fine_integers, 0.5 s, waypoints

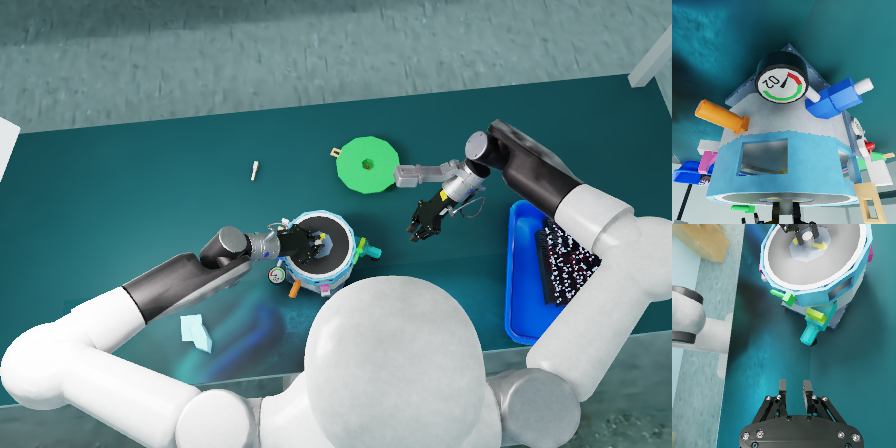R 386 -146 183, -32 54 -77, 94 7 -34, 20. L 385 76 171, 23 -68 -70, 95 33 -1, 15. Camera 8 51 1260, 36 -2 -93, -9 -100 -1
38619,-14627,18315,-17738,-17160,-2048,1977,38482,7604,17093,14095,19809,-5974,1458

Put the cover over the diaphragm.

38577,-14557,18305,-17751,-17168,-2062,2034,38444,7658,16975,14208,19844,-5951,2679
